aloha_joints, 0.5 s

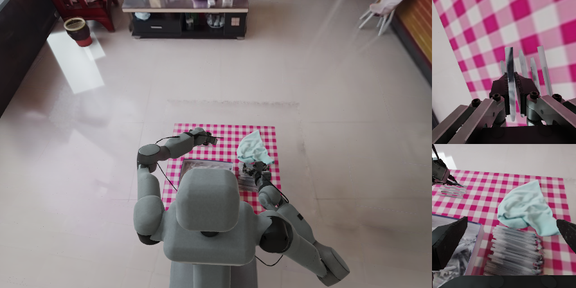R joints -88 41 22 137 57 -31 35, 420 -205 270, 80 13 -58, 15 -99 -2, 100. L joints -6 -72 71 -54 -4 19 31, 684 62 66, 47 -15 -87, -84 24 -49, 8. Camera -134 -32 1446, 49 3 -87, 5 -100 -1
[-0.098, -1.264, 1.233, -0.951, -0.072, 0.337, 0.545, 0.08, -1.541, 0.720, 0.390, 2.393, 0.996, -0.548, 0.611, 1.00]

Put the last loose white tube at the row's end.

[-0.028, -1.378, 1.187, -0.682, -0.098, 0.293, 0.460, 0.00, -1.541, 0.720, 0.390, 2.393, 0.996, -0.548, 0.611, 1.00]
